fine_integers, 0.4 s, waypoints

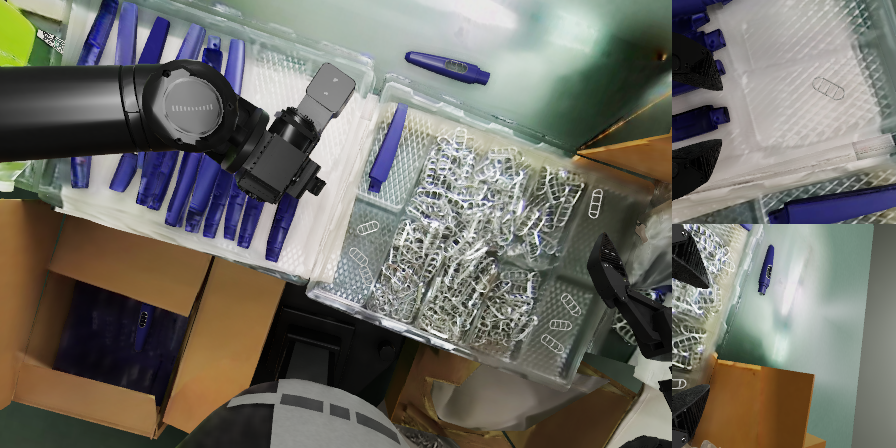R 380 -345 220, 79 20 -58, 26 -96 2, 92. L 335 129 65, 1 0 -100, -33 -94 -1, 50. Camera 313 50 700, -7 -2 -100, 27 -96 0
37978,-34488,21950,-26790,-3740,-13787,9240,33478,12901,6525,-30903,5237,-198,4972

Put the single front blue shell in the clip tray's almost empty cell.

37978,-34488,21950,-26790,-3740,-13787,9240,26173,13600,5791,-31370,1320,-15,5044
